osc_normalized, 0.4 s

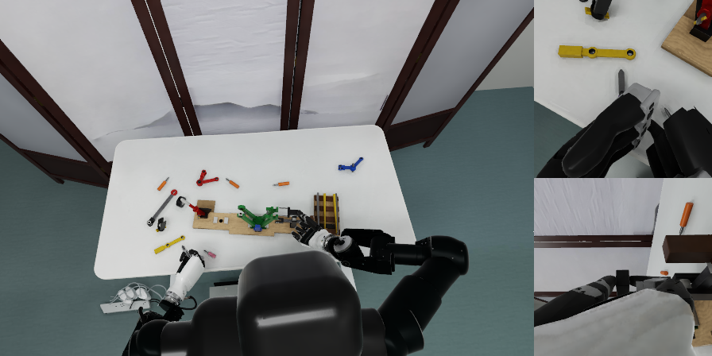R 390 -119 129, 91 41 2, 1 2 -100, 12, tips -18 144 184, -14 176 188, -25 143 149, -46 148 144, -68 151 138. L 275 268 50, 52 27 -81, 47 -88 0, 19, tips 45 121 189, 45 181 194, 49 130 149, 69 135 140, 89 138 130. Camera -7 12 1143, 47 -3 -88, -7 -100 0

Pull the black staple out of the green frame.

[-0.002, -0.013, 0.002, 0.000, 0.000, 0.000, 1.00, 0.000, 0.000, 0.000, 0.000, 0.000, 0.000, 0.000, 0.000, 0.000, 0.000, 0.000, 0.000, 0.000, 0.000, 0.000, 0.000, 0.000, 0.000, 0.000, 0.000, 0.000, 0.50, 0.000, 0.000, 0.000, 0.000, 0.000, 0.000, 0.000, 0.000, 0.000, 0.000, 0.000, 0.000, 0.000, 0.000, 0.000]
